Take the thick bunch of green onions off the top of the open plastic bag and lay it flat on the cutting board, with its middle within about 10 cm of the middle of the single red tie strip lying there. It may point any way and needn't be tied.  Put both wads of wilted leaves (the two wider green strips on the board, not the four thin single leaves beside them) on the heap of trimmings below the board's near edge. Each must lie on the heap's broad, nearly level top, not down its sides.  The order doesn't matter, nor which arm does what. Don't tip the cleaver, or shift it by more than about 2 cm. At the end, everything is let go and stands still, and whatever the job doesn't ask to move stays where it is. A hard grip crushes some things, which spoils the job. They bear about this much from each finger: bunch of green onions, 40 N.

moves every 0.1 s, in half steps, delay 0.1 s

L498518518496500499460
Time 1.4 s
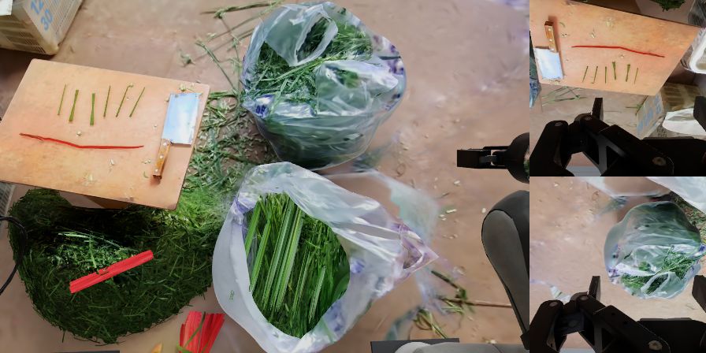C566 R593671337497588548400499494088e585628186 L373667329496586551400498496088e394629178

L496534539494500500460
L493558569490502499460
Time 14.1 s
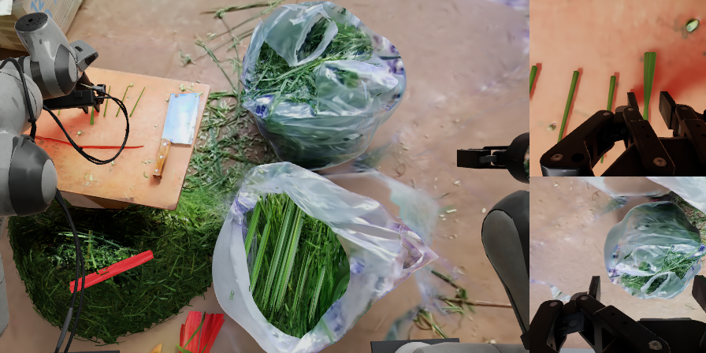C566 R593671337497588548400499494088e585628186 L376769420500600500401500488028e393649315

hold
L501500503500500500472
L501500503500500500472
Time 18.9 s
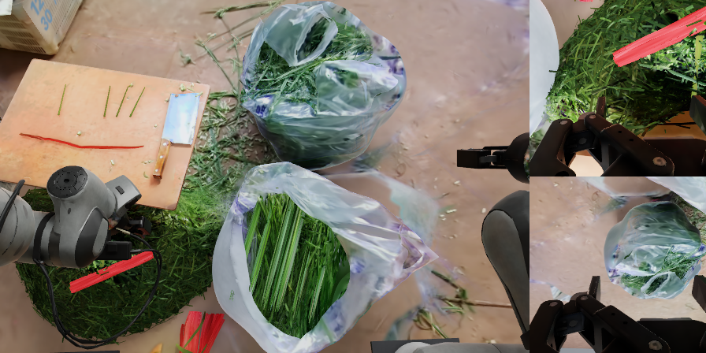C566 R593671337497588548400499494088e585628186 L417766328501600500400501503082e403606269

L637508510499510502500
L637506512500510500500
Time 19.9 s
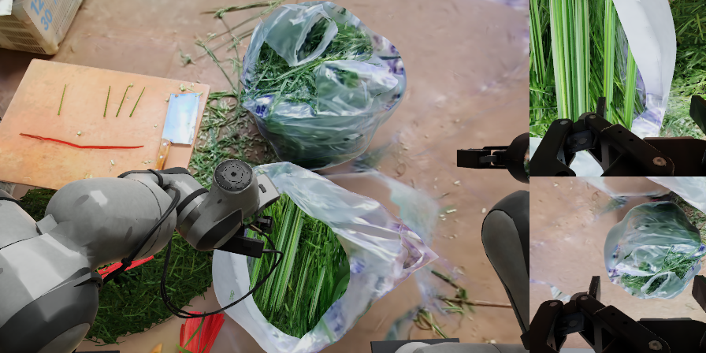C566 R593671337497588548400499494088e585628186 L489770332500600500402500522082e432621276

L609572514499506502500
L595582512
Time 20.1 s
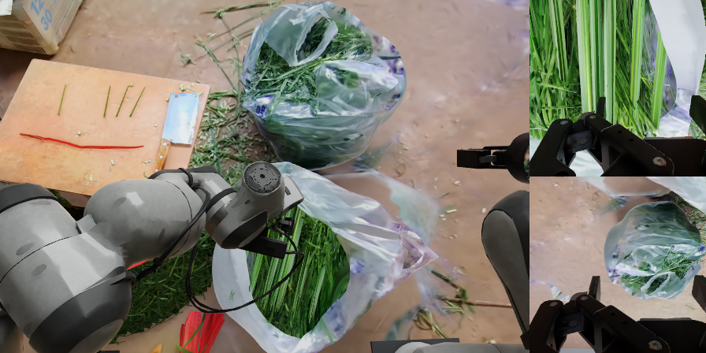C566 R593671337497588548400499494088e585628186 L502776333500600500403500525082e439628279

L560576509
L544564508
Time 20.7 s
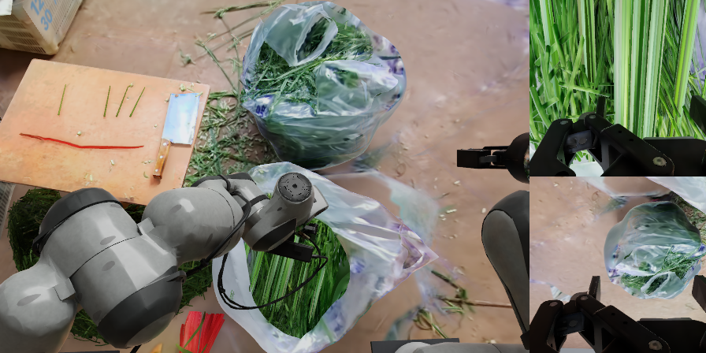C566 R593671337497588548400499494088e585628186 L514790334500600500403500525082e449643283

hold
hold
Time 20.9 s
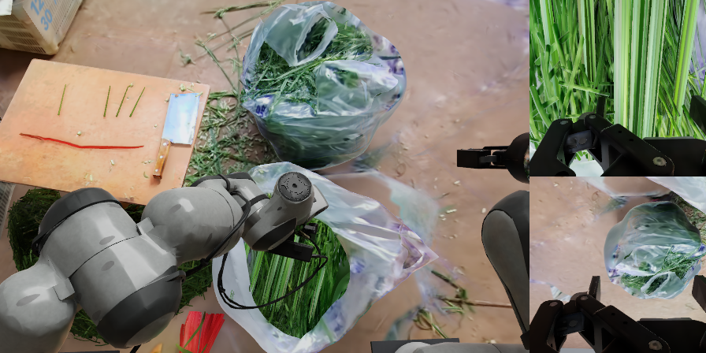C566 R593671337497588548400499494088e585628186 L514790334500600500403500525082e449642283

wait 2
L503518499
L504536499
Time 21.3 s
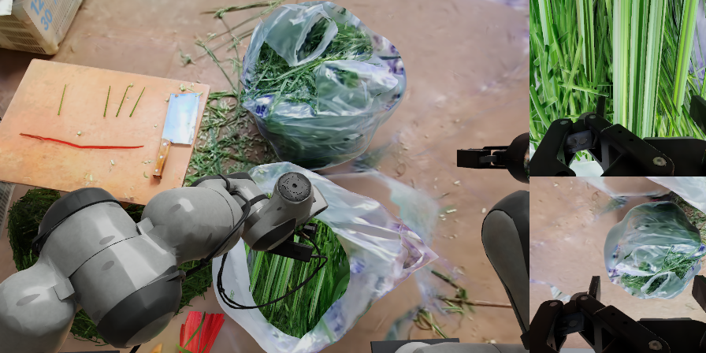C566 R593671337497588548400499494088e585628186 L514790334500600500403500525082e449643283

L508558501
L510564501
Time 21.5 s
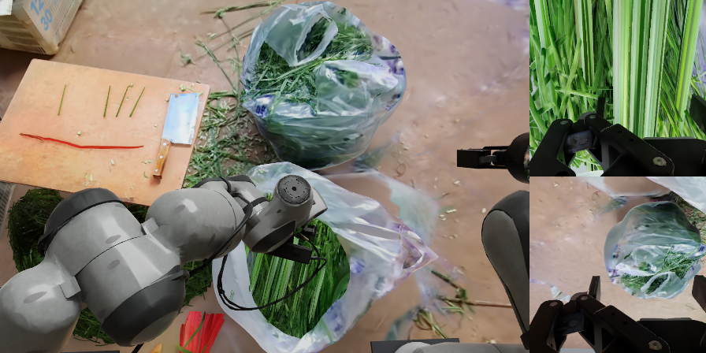C566 R593671337497588548400499494088e585628186 L514795334500600500403500525082e450646284

L508556501
L506550502
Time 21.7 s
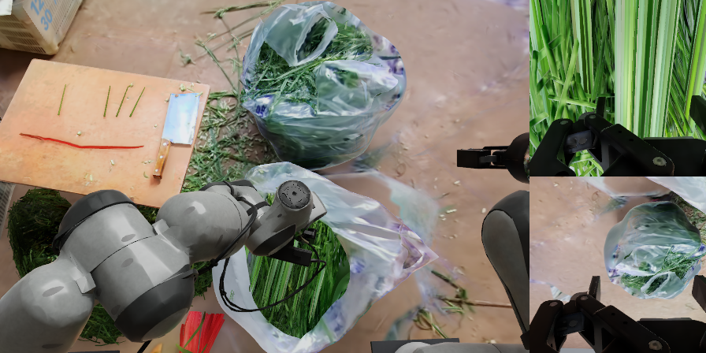C566 R593671337497588548400499494088e585628186 L514801334500600500403500525082e452651286

L503538503
L503532503
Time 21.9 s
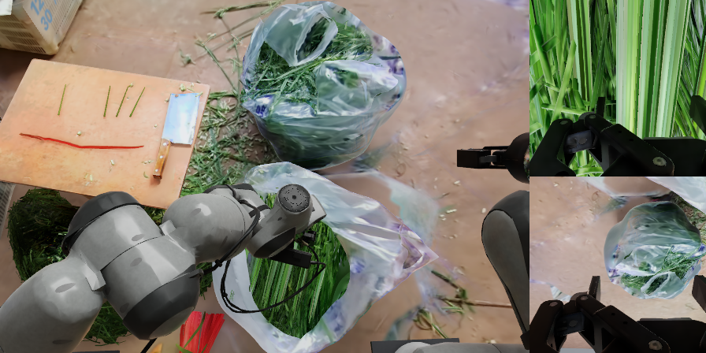C566 R593671337497588548400499494088e585628186 L515806333500600500403500525082e453654286

L504514501
L504504501
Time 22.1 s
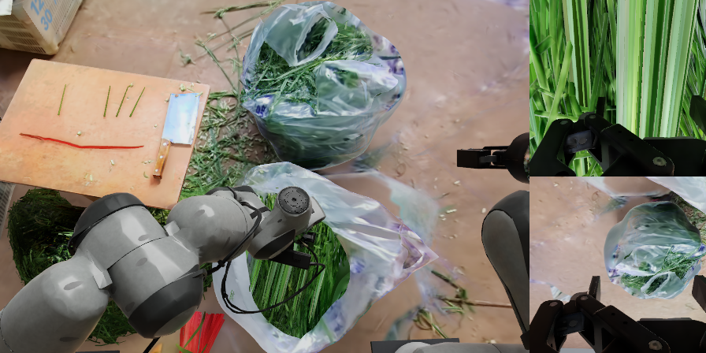C566 R593671337497588548400499494088e585628186 L515809334500600500403500525082e454657287

hold
hold
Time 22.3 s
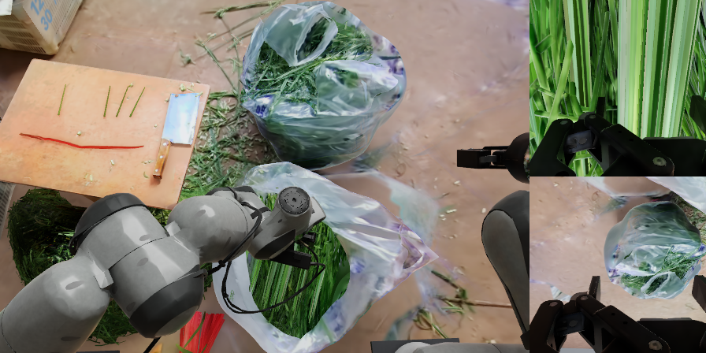C566 R593671337497588548400499494088e585628186 L515809334500600500403500525082e454657287

hold
L500500500500500500460
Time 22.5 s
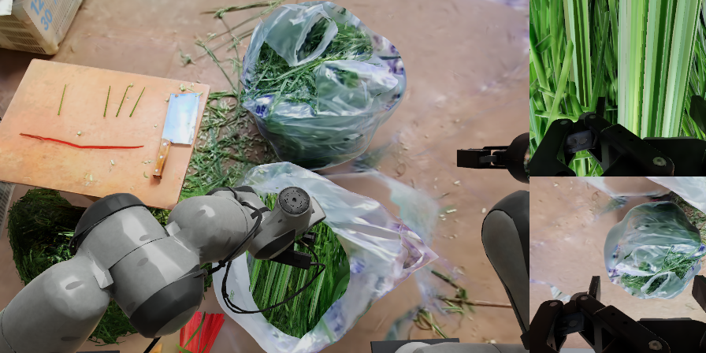C566 R593671337497588548400499494088e585628186 L515809334500600500403500525082e454657287

L500498500500500500460
L500498500500500500460
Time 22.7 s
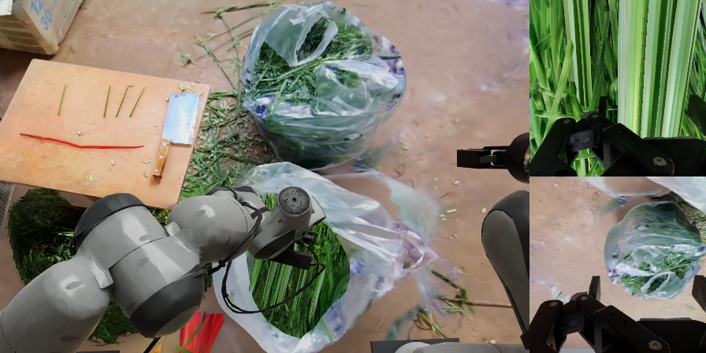C566 R593671337497588548400499494088e585628186 L515809334500600500403500525074e454657287

L500498500500500500460
L500498500500500500468
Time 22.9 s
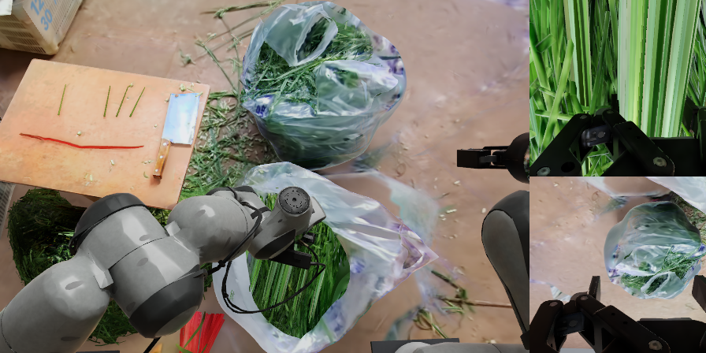C566 R593671337497588548400499494088e585628186 L515808334500600500403500525055e454657287

L500502500500500500476
L500502500500500500476
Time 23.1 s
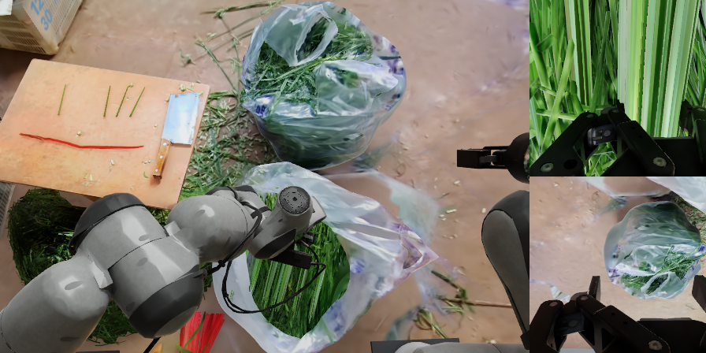C566 R593671337497588548400499494088e585628186 L515808334500600500403500525050e454657287

L500502500500500500476
L495488482
L491474463
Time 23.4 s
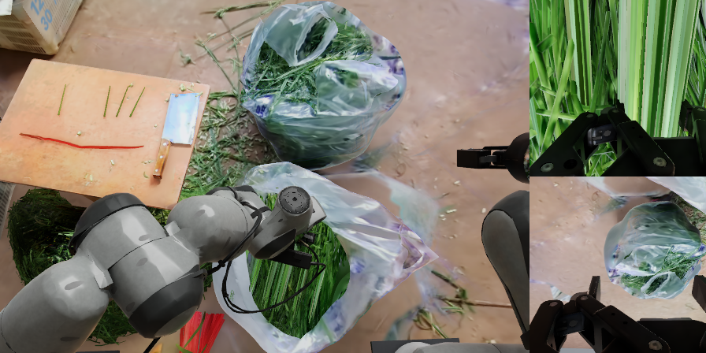C566 R593671337497588548400499494088e585628186 L515808334500600500403500525050e454656287

L482452438
L480434433
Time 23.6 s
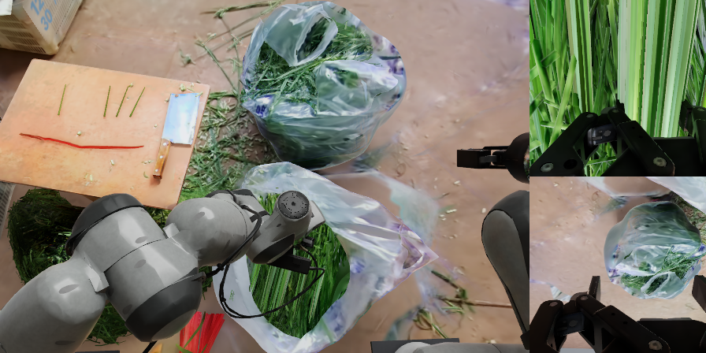C566 R593671337497588548400499494088e585628186 L514806329500600499403500526050e454653285

L463406450500494500490
L454386473500488500490
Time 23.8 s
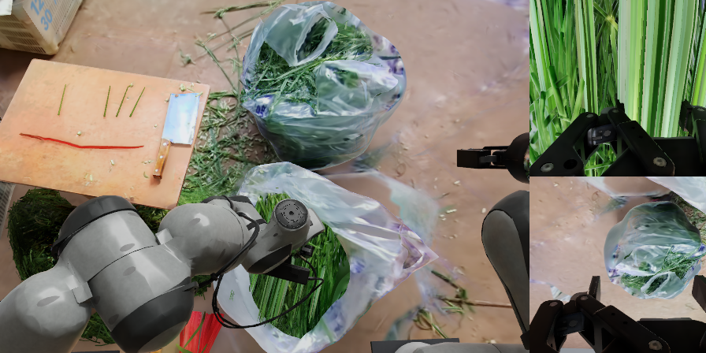C566 R593671337497588548400499494088e585628186 L512799322500600500403500525050e452645281

L444368505500484500490
L441364519500484500490
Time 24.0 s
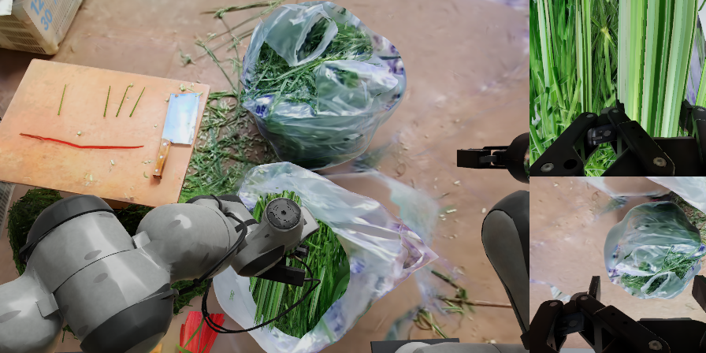C566 R593671337497588548400499494088e585628186 L507787321500600500402500520050e447634277

L441368527500482500490
L437370526500480500490
